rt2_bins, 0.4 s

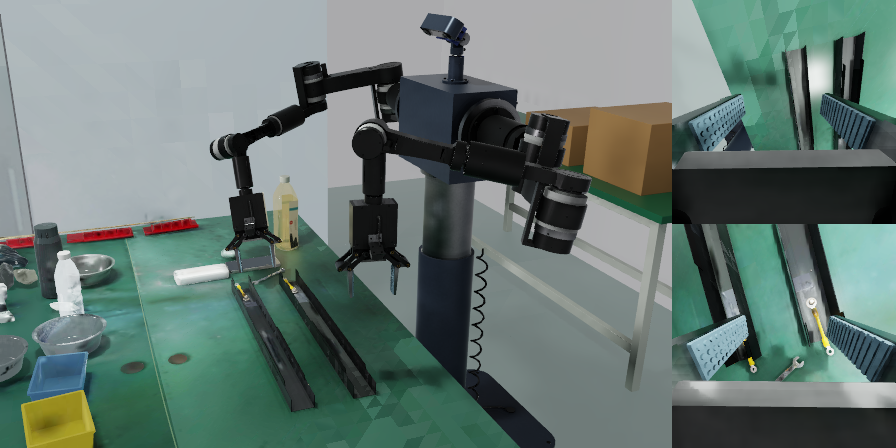R 525 -86 69, -3 38 -93, 95 -28 -14, 83. L 394 401 194, 0 1 -100, 98 -19 0, 83. Camera 938 1679 859, -32 -88 -34, -94 34 0

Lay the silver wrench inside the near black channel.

0 105 103 127 103 137 79 0 128 128 128 128 128 128 1
